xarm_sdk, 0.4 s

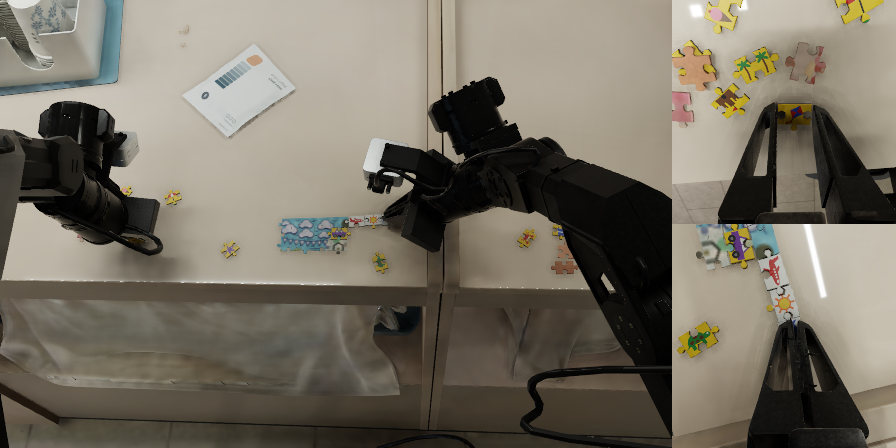R 447 27 14, 14 63 -77, 98 -21 0, 0. L 412 339 16, 18 -2 -98, -8 -100 1, 19. Camera 18 -7 862, 44 11 -89, 7 -99 -8
right.set_servo_cartesian([447.4, 26.7, 14.3, 179.7, -40.1, 78.3])
right.set_gripper_position(0)
left.set_servo_cartesian([412.2, 338.9, 16.4, 179.7, -10.3, -4.8])
left.set_gripper_position(179)

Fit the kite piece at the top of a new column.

left.set_servo_cartesian([415.6, 337.9, 22.6, 179.9, -11.8, -4.8])
left.set_gripper_position(134)
